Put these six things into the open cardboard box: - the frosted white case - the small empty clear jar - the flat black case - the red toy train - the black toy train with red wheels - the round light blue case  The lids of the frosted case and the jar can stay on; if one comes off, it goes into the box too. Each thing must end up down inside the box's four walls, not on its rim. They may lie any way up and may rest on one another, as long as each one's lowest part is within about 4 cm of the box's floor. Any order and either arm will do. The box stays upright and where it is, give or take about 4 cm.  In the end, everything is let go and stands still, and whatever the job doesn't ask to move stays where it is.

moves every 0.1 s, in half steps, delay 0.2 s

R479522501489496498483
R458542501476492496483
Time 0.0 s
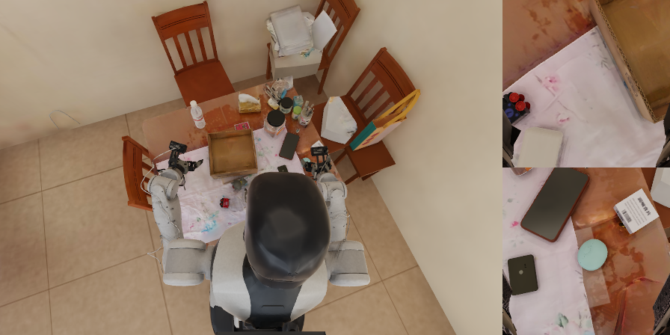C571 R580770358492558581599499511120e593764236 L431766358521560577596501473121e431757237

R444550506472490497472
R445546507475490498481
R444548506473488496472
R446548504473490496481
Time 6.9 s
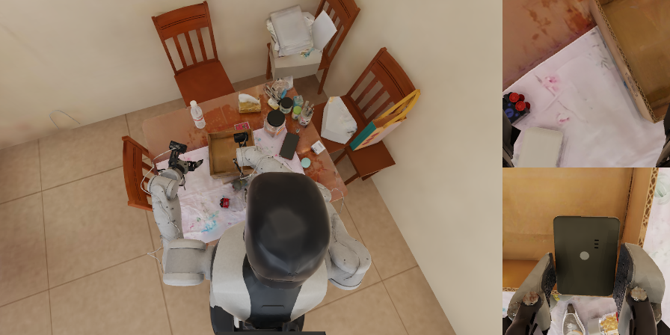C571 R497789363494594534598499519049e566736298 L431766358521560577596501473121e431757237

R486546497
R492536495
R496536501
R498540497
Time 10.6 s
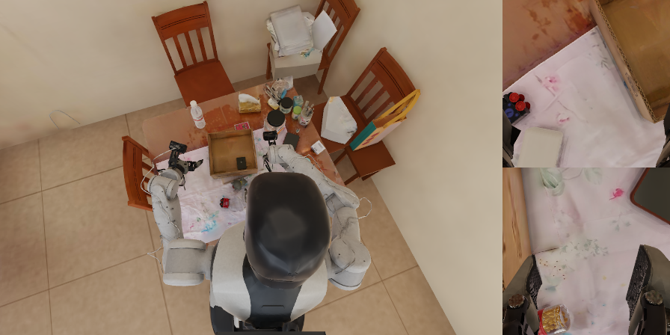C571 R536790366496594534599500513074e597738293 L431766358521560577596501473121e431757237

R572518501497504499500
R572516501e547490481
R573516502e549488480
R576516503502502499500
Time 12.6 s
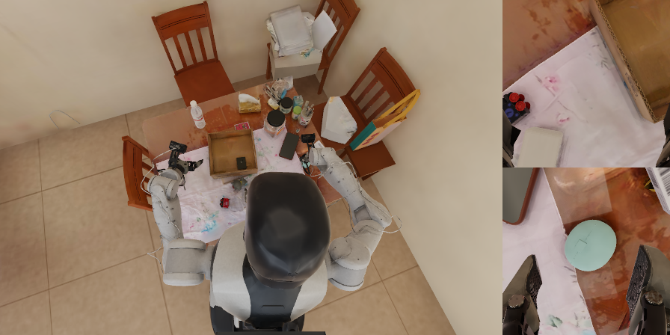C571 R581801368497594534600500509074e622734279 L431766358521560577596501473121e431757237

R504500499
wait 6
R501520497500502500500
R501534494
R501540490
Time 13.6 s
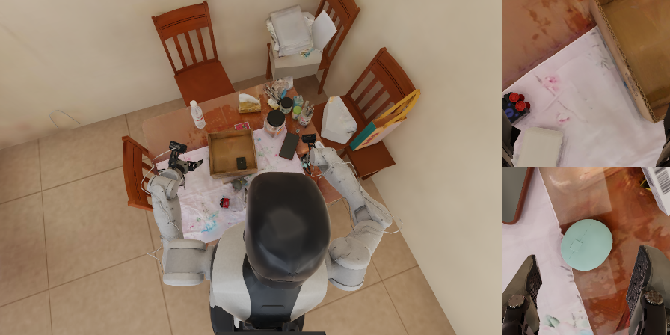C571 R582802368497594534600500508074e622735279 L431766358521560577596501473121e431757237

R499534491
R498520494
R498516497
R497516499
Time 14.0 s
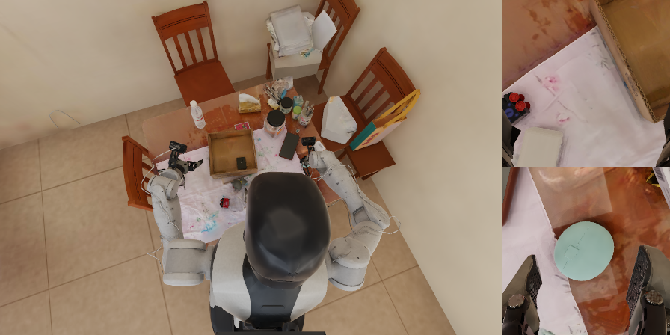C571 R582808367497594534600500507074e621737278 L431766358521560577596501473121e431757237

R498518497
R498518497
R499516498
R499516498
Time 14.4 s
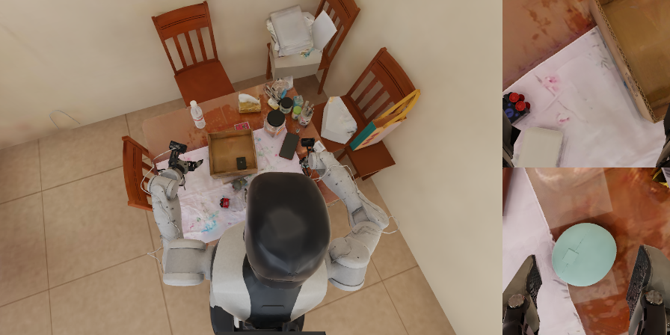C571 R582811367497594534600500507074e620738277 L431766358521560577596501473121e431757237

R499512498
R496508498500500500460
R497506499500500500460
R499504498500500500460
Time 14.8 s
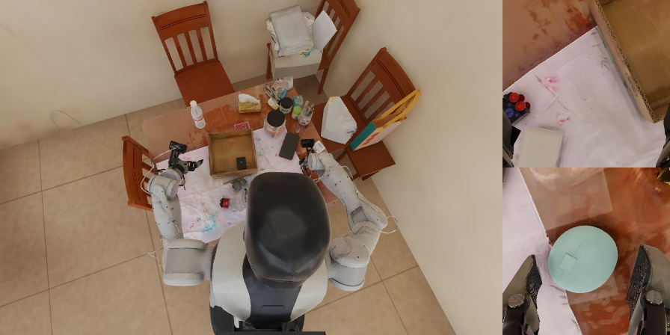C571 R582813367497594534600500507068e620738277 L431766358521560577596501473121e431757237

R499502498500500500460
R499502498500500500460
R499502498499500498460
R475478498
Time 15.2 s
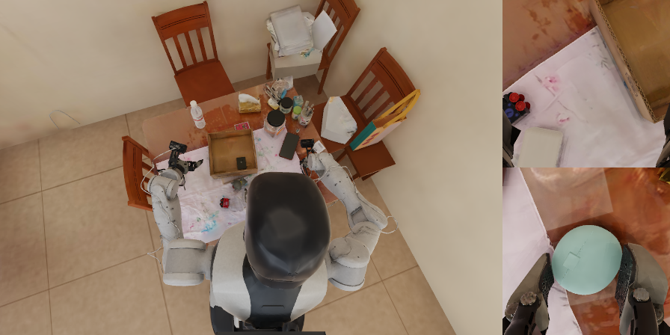C571 R582813367497594534600500507053e620738277 L431766358521560577596501473121e431757237

R450454497
R427448502
R428458504
R428468499501496502490
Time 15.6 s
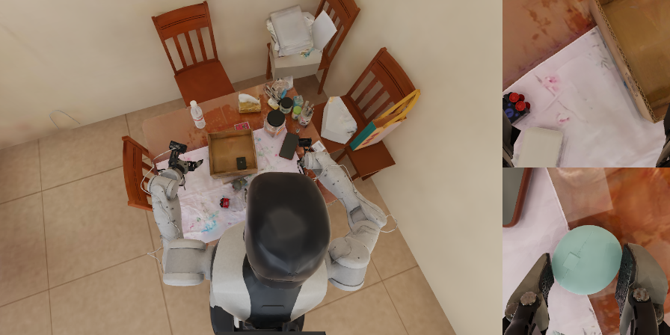C571 R576808366498594533600500506053e619738279 L431766358521560577596501473121e431757237

R428468499
R426470500
R426470500
R426472500502496499490
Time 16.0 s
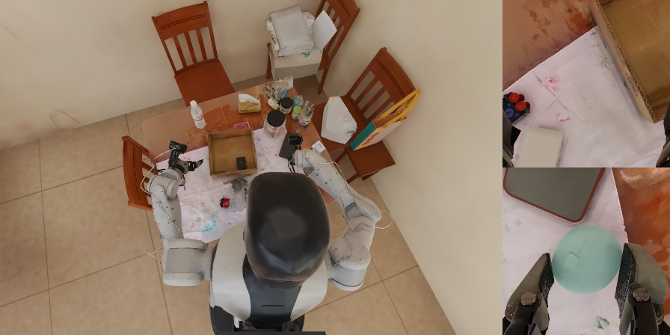C571 R563802366497594534600500507053e614738284 L431766358521560577596501473121e431757237

R426472500
R425474499
R428474499
R428474499501496502490
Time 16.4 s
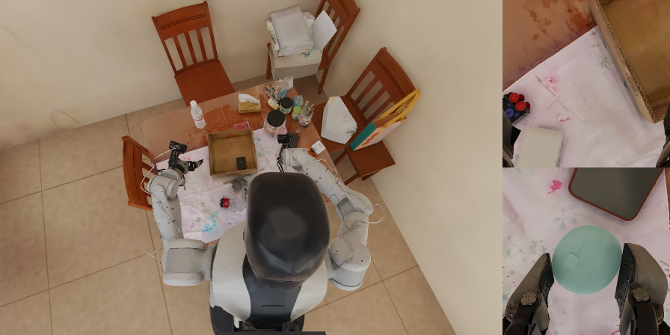C571 R548796365497594534600500508053e606737290 L431766358521560577596501473121e431757237

R429474501
R431476500
R428478499
R428478499
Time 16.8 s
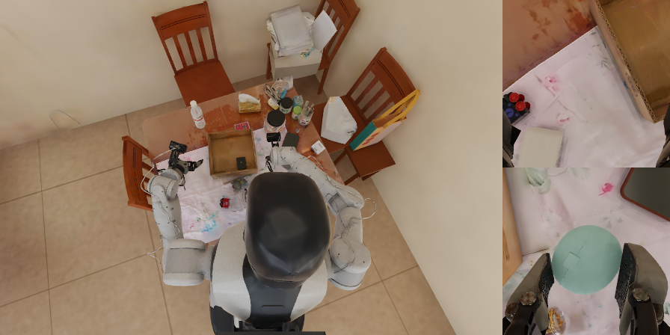C571 R534792365496594534600501510053e598736295 L431766358521560577596501473121e431757237

R428478499
R428480499500496500490
R426484500
R426488500e439476521
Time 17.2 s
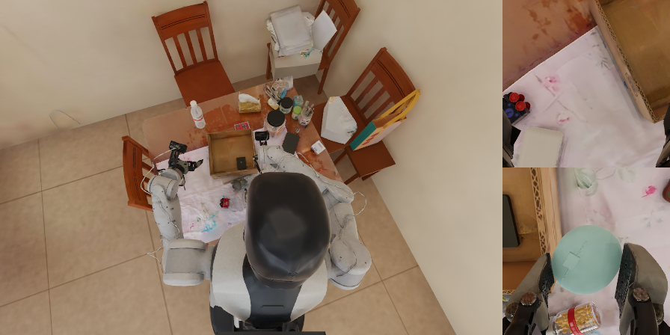C571 R518787364495594534599501511053e586733300 L431766358521560577596501473121e431757237

R427490498e437476517
R429494501
R425502499
R432520499502498499490
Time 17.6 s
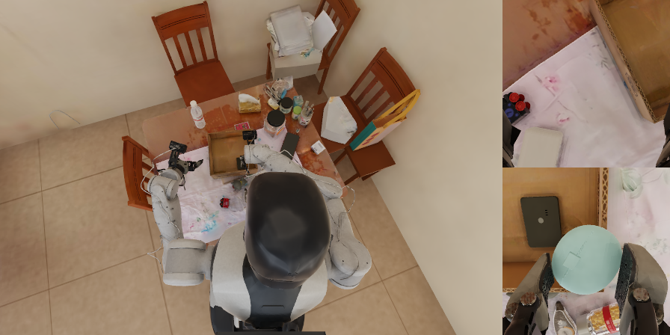C571 R505786364495594534599501511053e575730303 L431766358521560577596501473121e431757237

R440534496
R465556494
R483560497
R497548495
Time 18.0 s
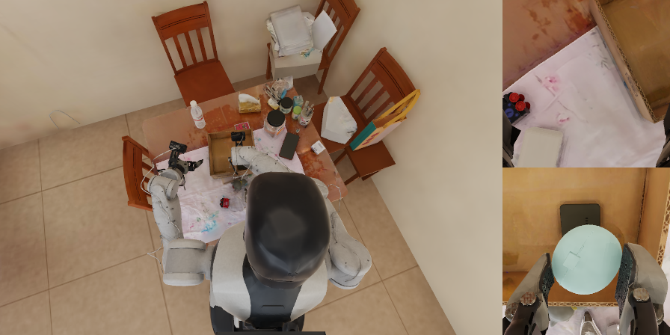C571 R492792364495593535599501513053e562731301 L431766358521560577596501473121e431757237

R497536495
R496532498
R498532497
R498526497
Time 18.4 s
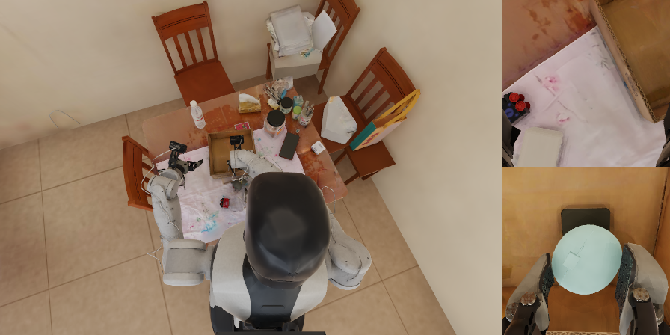C571 R492800364495594535599500512053e559734298 L431766358521560577596501473121e431757237

R498520497
R499514498e486512485
R499512498e486512485
R496516493
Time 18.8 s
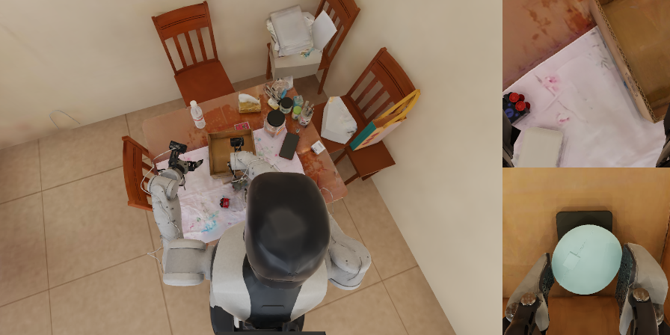C571 R492804364496594535599500512053e557735296 L431766358521560577596501473121e431757237

R498516497
R499510498
R499506498500500500514
R497502499500500500513
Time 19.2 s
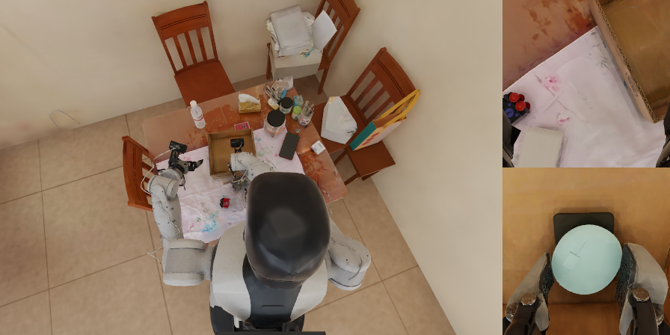C571 R492807364495594535599500512053e555737294 L431766358521560577596501473121e431757237

R497502499500500500511
hold
hold
hold
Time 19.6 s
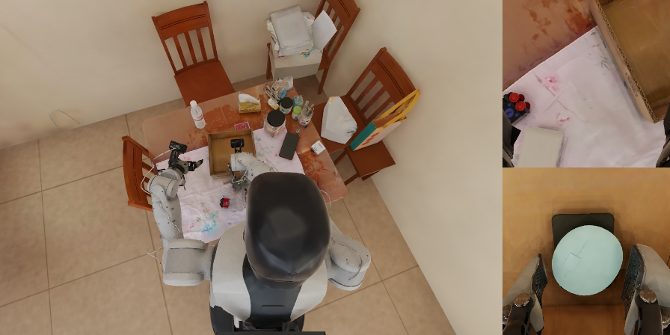C571 R492808364496594535599500512065e555737294 L431766358521560577596501473121e431757237

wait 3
R499470498 L489510502496496501483
R499440498 L477522505489490502483
R498436508 L477522505491490504489
R507436507502498499500 L483516506492492503480
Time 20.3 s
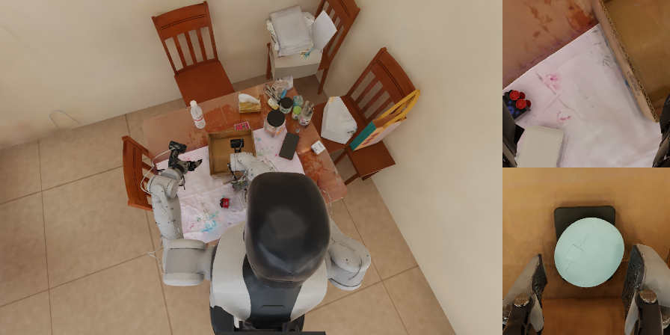C571 R491805363496594533599501512065e556737295 L429768358519562576597500475110e431757237

R516432502 L482518505491492501481
R518422505 L480520506491492501488
R512446504 L486514504494494502500
R531460499502496499500 L483516506491494501482e480492510
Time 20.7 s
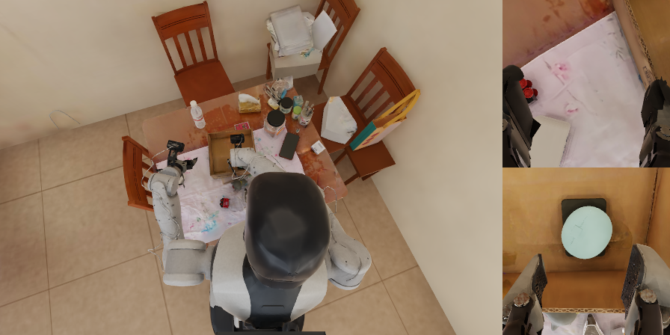C571 R493790363495594533599501512065e562733299 L425773359513568573598500482086e430757240

R553464489 L476522506489490502482e477490515
R547468495500498500500 L477520505492492503488
R548478493500496500500 L480522506489492502500
R559484488500494500500 L471528507486488500500
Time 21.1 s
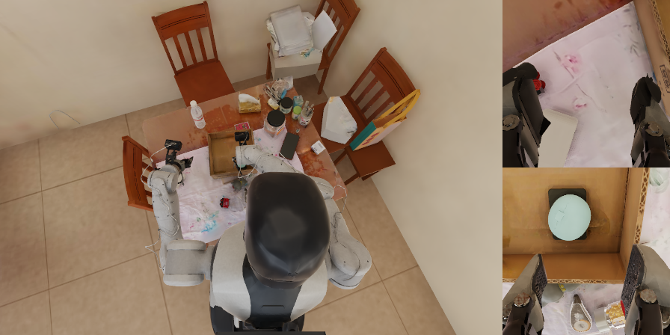C571 R501783362495594532599500514065e572731302 L421776360508572569599501487068e428756243

R573488488499494498500 L468530509486486500500
R573494483499494498500 L465532509484486501500e478488524
R573498483499494498500 L468530509484486501500e474486526
R572500482 L467530507484486501500
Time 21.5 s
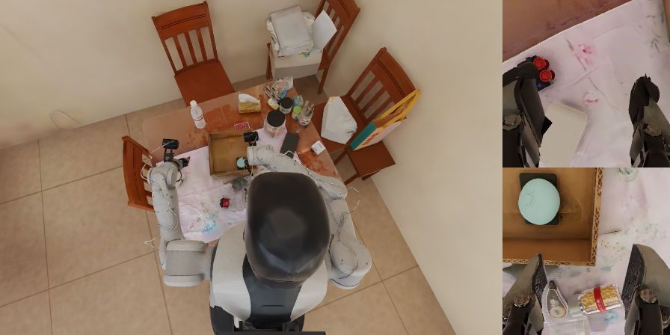C571 R513781359494595531598501518065e585730302 L414783361502579562600500497068e426755248

R573504483499496498500 L468532509486486500500
R572506482499494498500e574482485 L466532510486486500500
R572506482497494499500e574478482 L468530509484486498500e478482531
R577504486 L468530509484486498500e475480531
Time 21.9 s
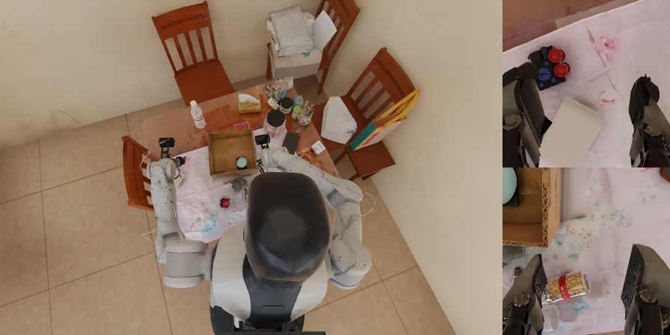C571 R527781355492595529598501522065e599730299 L407789362496585552600500507068e423753254

R574504485499496498500 L464530507486488500500
R572506482497494499500 L467532507484488498500
R544504490e541478485 L480518506492492498500
R538504492e537472490 L486512507494492499500
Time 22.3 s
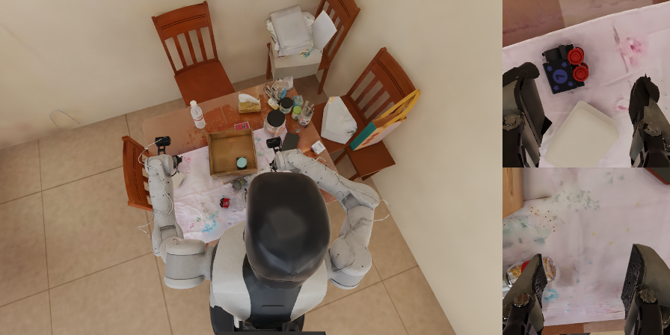C571 R542782352492596528597500526065e612727294 L401796363493590542599500516068e420750260

R544500490501498497500 L483514504493492500500e482484516
R547502491 L486514504492494498500e479480516
R527502494499498498500 L487508502496496501500
R522502493 L491506504497496499500
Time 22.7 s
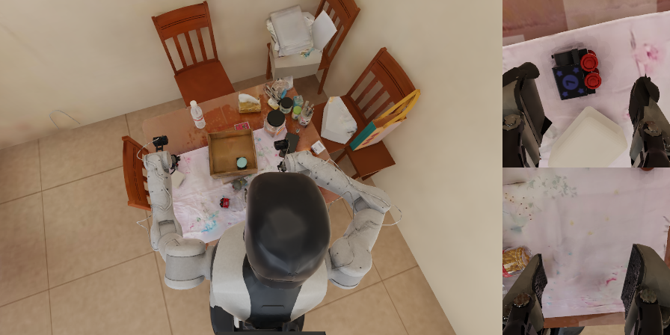C571 R548783350492596527596500526065e619724291 L398798364492592538598500521068e419748263

R522502493500498500500e522480493 L492508503
R523502495e522476493 L492506503497498499500
R522500497 L494504502497498499500e486486507
R517498496 L494504502497498499500e483484506
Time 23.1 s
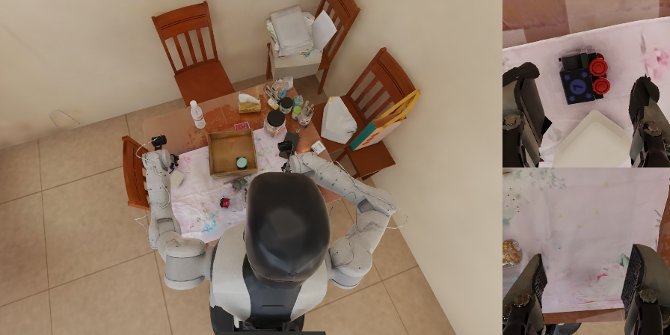C571 R553784349492596526596501528065e623722288 L397800365492593536597500523068e417746265

R514500496499498498500 L491504501
R514500496 L494504502497498499500
R514500496 L494502502
R509500496e511482498 L497502502497498499500
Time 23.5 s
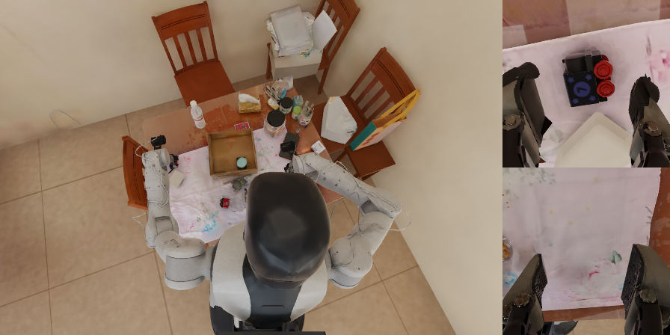C571 R556784348492596526596500528065e625720287 L396801365492594534597500524068e416744266

R503500498e508484502
R506498501 Le489492498
Le488494496
L496500501
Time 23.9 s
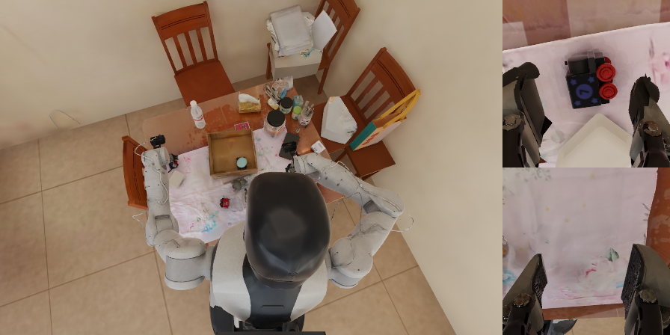C571 R557784348492596526596500529065e626718287 L395801365492594533597499525068e416744267

hold
hold
hold
hold
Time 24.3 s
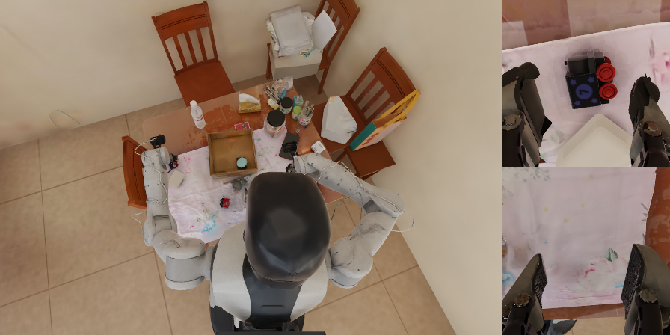C571 R557784348492596526596500529065e626718287 L395801365492594533597500525068e415743267

L504504495501484502500
L510508489501468502500
L513522491500480500500
L507528496
L501526497
L502524496e492496498
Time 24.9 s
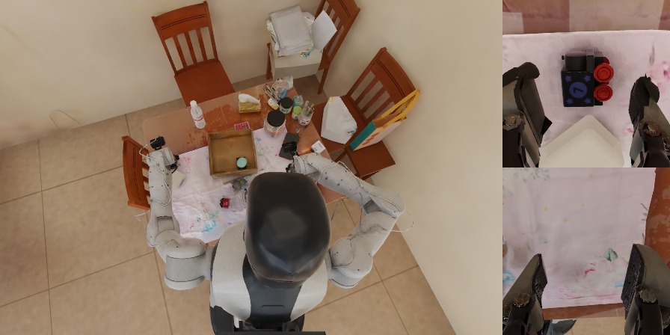C571 R557784348492596526596500529065e626718287 L396803364486594532592500539068e417745266

L502520496e491494497
L497516495
L501514497
L501516497
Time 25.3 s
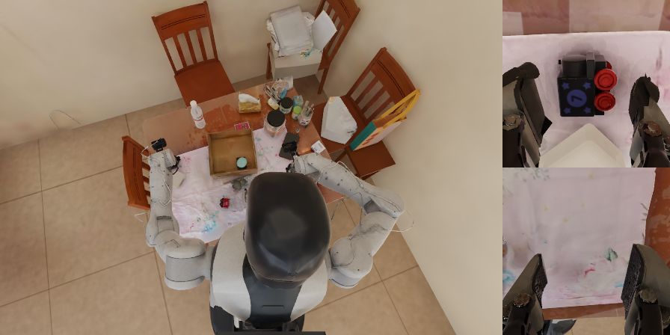C571 R557784348492596526596500529065e626718287 L396807364486594532592500539068e416745266

L502512499
L503508498
L503504501
L503504501499500498460
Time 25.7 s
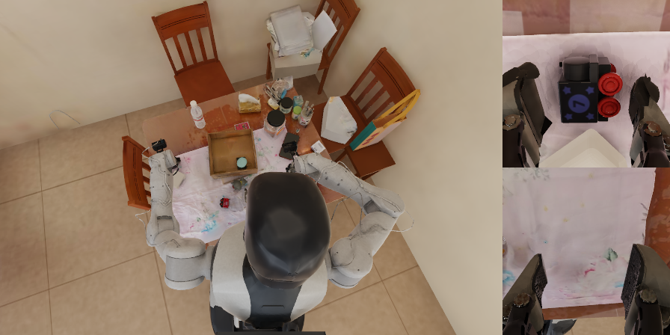C571 R557784348492596526596500529065e626718287 L396810364486594532592501539068e416745266

L502504499499500498460
L503502501502500499460e491494497
L502502499500500500460e491496497
L499502496498502501460
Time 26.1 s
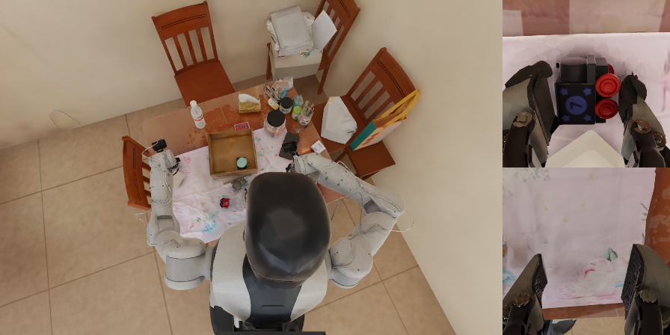C571 R557784348492596526596500529065e626718287 L396810364487594532592500539050e416745266

L501502497500502500460
hold
hold
hold
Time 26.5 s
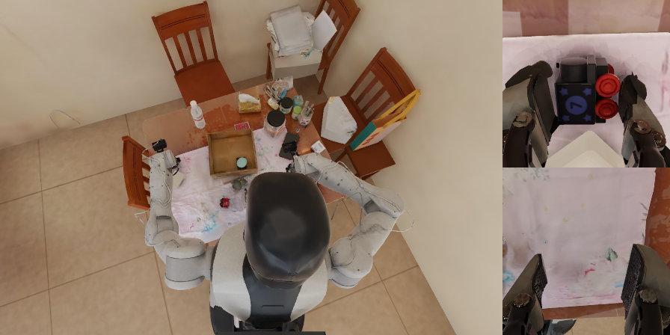C571 R557784348492596526596500529065e626718287 L396810364487594532592500539050e415744266

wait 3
L522474507
L541446516501504502490
L556440530506508501490
L558448534507508503490
L561458532506508501490
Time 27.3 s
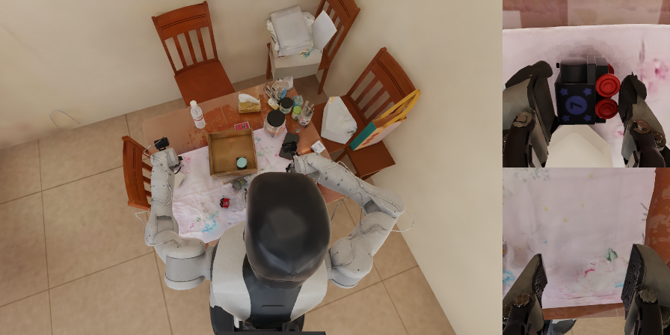C571 R557784348492596526596500529065e626718287 L401804365487594532593500537050e416744267

L564458532506508501490e500490522
L561460532506506501490e498486523
L560460533506508501490
L561460532506508501490
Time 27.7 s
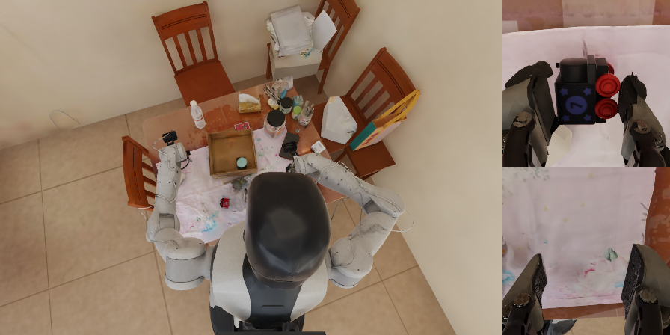C571 R557784348492596526596500529065e626718287 L413797371488593535594500533050e417743270

L564460532506508501490
L565462534506508501490
L565462534506508501490e506482532
L564462532506508501490e503478534
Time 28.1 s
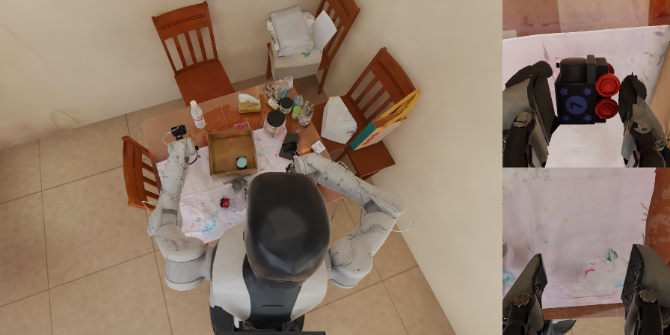C571 R557784348492596526596500529065e626718287 L425790376489592538596500528050e419742275

L560462533507508503490
L564468532506508501490
L568472532506508501490
L567478533506508501490
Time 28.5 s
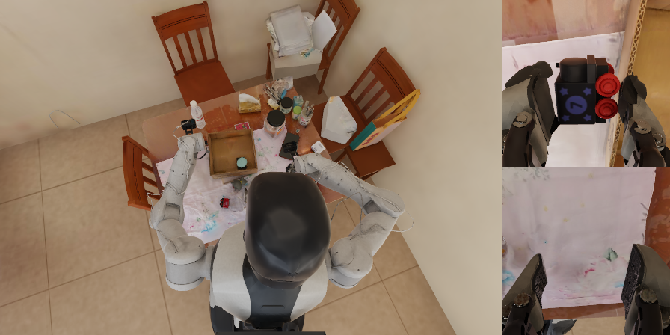C571 R557784348492596526596500529065e626718287 L439783382491590542598500522050e422739282

L570482533506508501490e520480535
L567492533506508501490e522482533
L564500532506508501490
L562522529504506499490
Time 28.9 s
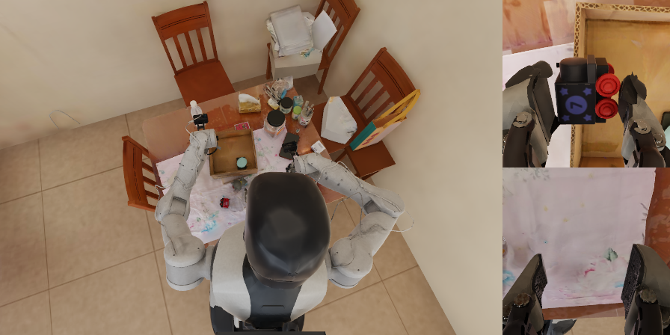C571 R557784348492596526596500529065e626718287 L451781387492589545599500517050e427737287

L555536526503506501490
L540552517501506502490
L528556513
L513540506
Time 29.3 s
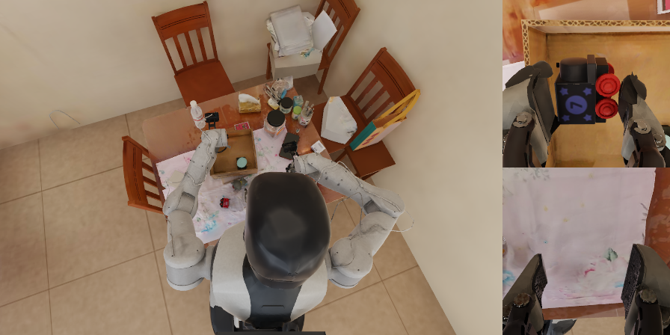C571 R557784348492596526596500529065e626718287 L463788393495587548599500512050e435738290

L508536502
L505536504
L504538499
L504530499
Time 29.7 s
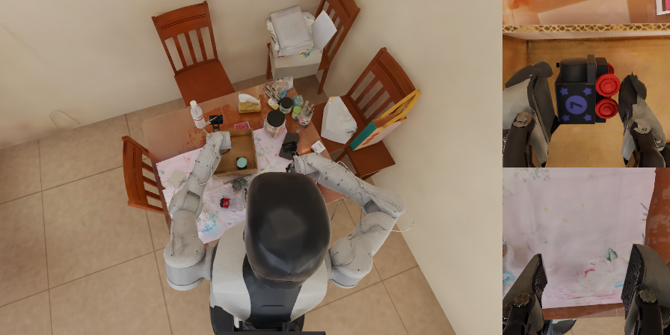C571 R557784348492596526596500529065e626718287 L465795394494587548599500512050e439739291

L503524501
L503520501
L501514502
L501512502
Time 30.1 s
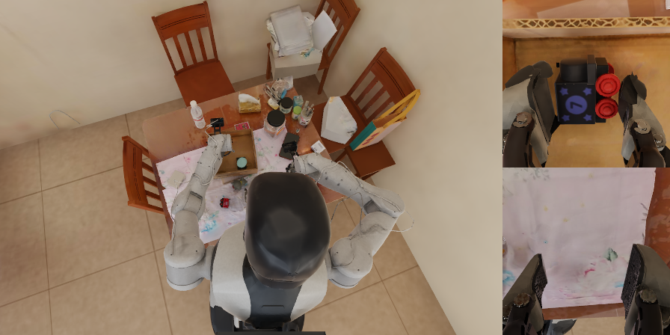C571 R557784348492596526596500529065e626718287 L465801394494587548599500512050e441740290

L501510502
L503512501
L503510501
L503506501502500499514
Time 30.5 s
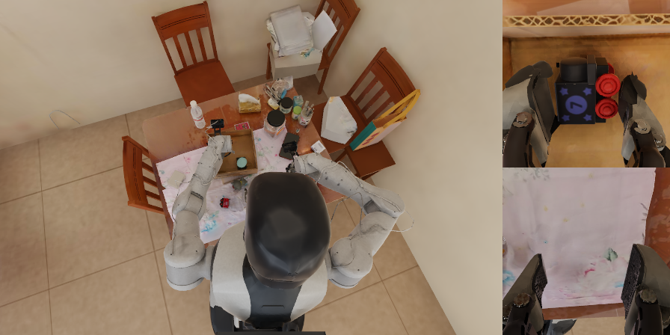C571 R557784348492596526596500529065e626718287 L465804394494588548599500512050e442740290

L501502502502500499513
L501498502502502499511
L502496503
L501496502
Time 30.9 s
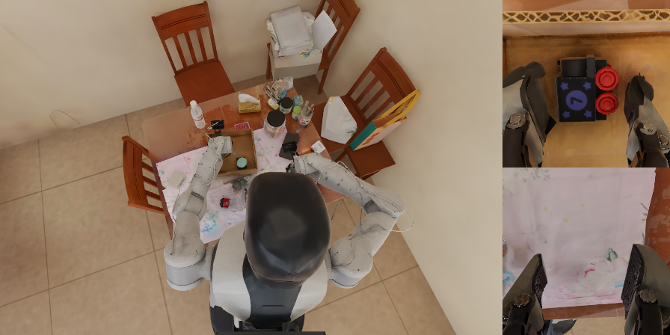C571 R557784348492596526596500529065e626718287 L465806394495587548599500511061e442741290

L501498502
hold
L499498503
hold
hold
L499496503
L499496503
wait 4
L501462502
L501426502
L492394498501502502500
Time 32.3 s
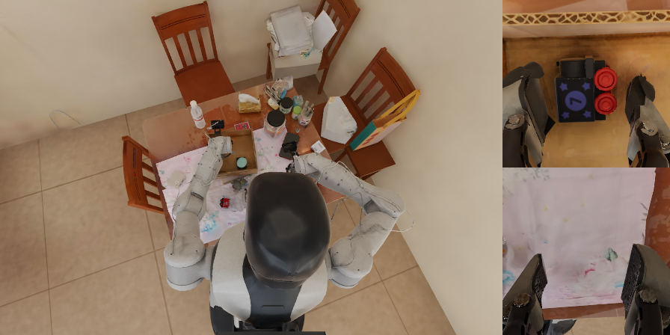C571 R557784348492596526596500529065e626718287 L465805394495587548599499511062e441740290

L482384488498506501500
L466416477496510501500
L456450469493514500500
L447482458488516500507
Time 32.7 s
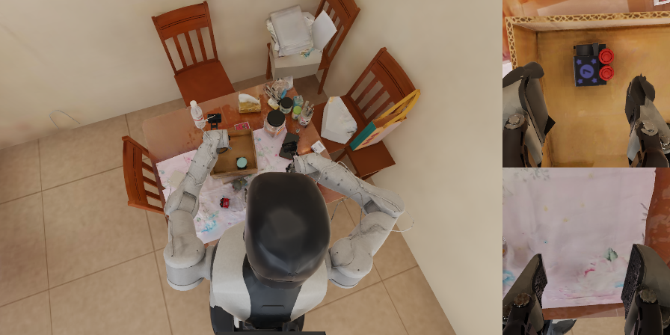C571 R557784348492596526596500529065e626718287 L463786391497589546600500508062e433737290

L444492455488516500507
L442502452487514502513
L444508451487514502509e438476474
L445512452487516502513e436470475
